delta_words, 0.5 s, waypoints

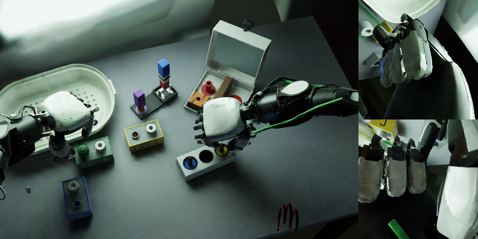R 103 958 474, -9 87 -49, 99 1 -16, 18, tips 42 95 67, 45 52 71, 24 75 5, 38 73 -10, 51 70 -25. L -236 925 467, 42 87 -26, 53 0 85, 37, tips 34 -100 76, 37 -37 79, 22 -73 12, 37 -72 -1, 51 -71 -14. Camera 1008, 0 87 50, 100 0 0

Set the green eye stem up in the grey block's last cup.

R up 26 away 1 tipaway 0 open 6t500499500i500500500 L right 3 down 17 near 1 tipaway 0 close 2t500501500i500499500
